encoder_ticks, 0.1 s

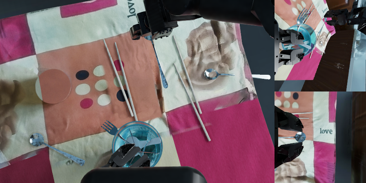R joints 87 -155 -51 -75 -154 24 -38, 501 -136 76, 17 2 -99, 0 -100 -2, 38. L joints -12 64 -81 -133 30 6 17, 176 -19 132, 40 -78 -48, -86 -50 10, 15. Camera 151 -6 1143, 18 -5 -98, -26 -97 0
3033,281,1465,1191,300,2323,1618,38,1915,2774,1122,532,2386,2117,2246,15

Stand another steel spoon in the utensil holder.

2938,388,1453,1019,381,2328,1662,15,1927,2876,1137,452,2481,2105,2280,17
